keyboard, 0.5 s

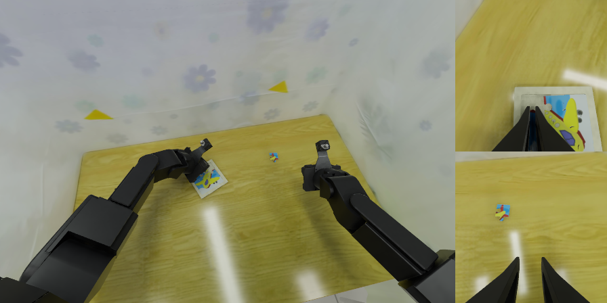R 256 582 268, -6 77 63, 99 0 10, 24. L -73 647 314, 52 78 34, 56 -2 -83, 6. Base. Camera 678, 0 87 50, 100 -1 0

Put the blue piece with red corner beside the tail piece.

R> x1 L> a3 r7 w2 i1 x3
